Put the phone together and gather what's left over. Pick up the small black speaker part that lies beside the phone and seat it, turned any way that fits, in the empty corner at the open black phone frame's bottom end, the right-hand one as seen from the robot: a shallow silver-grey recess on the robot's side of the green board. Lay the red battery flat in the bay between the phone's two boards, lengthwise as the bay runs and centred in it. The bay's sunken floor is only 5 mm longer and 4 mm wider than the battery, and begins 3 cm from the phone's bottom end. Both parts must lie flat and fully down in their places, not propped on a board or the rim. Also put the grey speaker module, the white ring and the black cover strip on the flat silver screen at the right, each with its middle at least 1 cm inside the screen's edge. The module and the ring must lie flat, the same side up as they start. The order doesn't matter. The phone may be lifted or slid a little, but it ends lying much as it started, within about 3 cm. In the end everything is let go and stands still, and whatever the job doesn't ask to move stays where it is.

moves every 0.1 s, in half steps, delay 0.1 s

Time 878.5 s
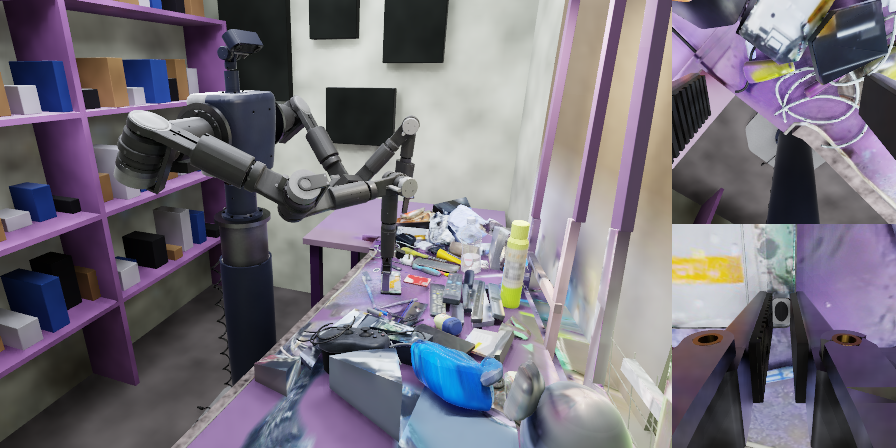C520 R540660545500600500489500401010e475577496 L561631644492600503537505407074e514605637

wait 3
R500504500e499504503
R499510503e496512506
R499512503e494514508
R498506505e498508505
hold
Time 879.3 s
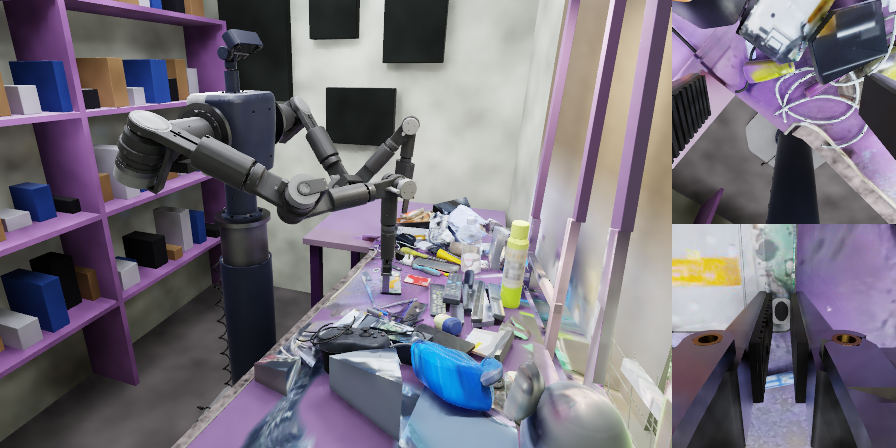C520 R540662545500600499490499401010e475579497 L561631644492600503537505407074e514605637

hold
hold
hold
R500500500500500500519
R500500500500500500519
R500500500500500500513
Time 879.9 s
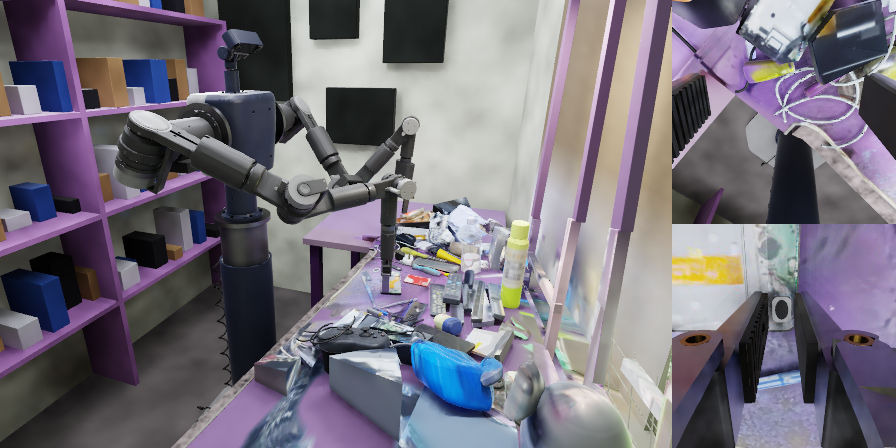C520 R540662545500600499490499400020e475579497 L561631644492600503537505407074e514605637

hold
hold
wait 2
R499488498
R500476500
R502472499
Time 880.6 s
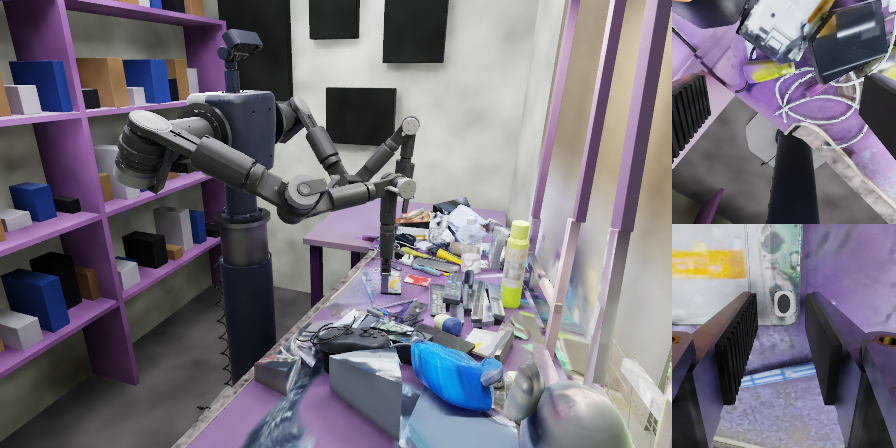C520 R539661545500600499490499400027e475579497 L561631644492600503537505407074e514605637

R502482499
R504494499
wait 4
R498500501e500502500
R499502504500494500500e500502500
R499502509502486499500e500500500
